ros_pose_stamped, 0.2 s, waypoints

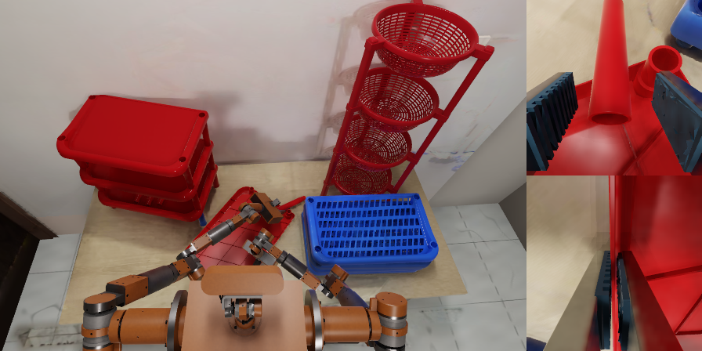R 367 -60 29, 21 -15 -97, 58 81 0, 3. L 606 -137 76, 38 -58 -72, -83 -55 0, 47. Camera -127 -26 1444, 56 -2 -83, -1 -100 2
right_pose: {position: {x: 0.3666, y: -0.0596, z: 0.0288}, orientation: {x: 0.304, y: 0.944, z: -0.038, w: 0.123}}
right_gripper: {position: 0.0031}
left_pose: {position: {x: 0.6059, y: -0.1374, z: 0.0755}, orientation: {x: 0.818, y: -0.439, z: 0.328, w: 0.178}}
left_gripper: {position: 0.0469}

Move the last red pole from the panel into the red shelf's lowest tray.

right_pose: {position: {x: 0.3692, y: -0.0640, z: 0.0276}, orientation: {x: 0.307, y: 0.943, z: -0.043, w: 0.124}}
right_gripper: {position: 0.0000}
left_pose: {position: {x: 0.6083, y: -0.1421, z: 0.0580}, orientation: {x: 0.819, y: -0.440, z: 0.324, w: 0.177}}
left_gripper: {position: 0.0449}
